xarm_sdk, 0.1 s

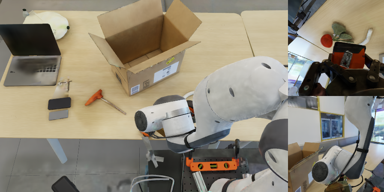R 354 129 143, 39 -65 -65, 66 69 -30, 83. Camera -5 343 972, 46 0 -89, 1 -100 1
arm.set_servo_cartesian([353.7, 129.2, 143.2, -155.5, 44.6, 154.1])
arm.set_gripper_position(801)

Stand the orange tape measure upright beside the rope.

arm.set_servo_cartesian([351.0, 128.9, 75.6, -153.4, 55.8, 161.8])
arm.set_gripper_position(417)
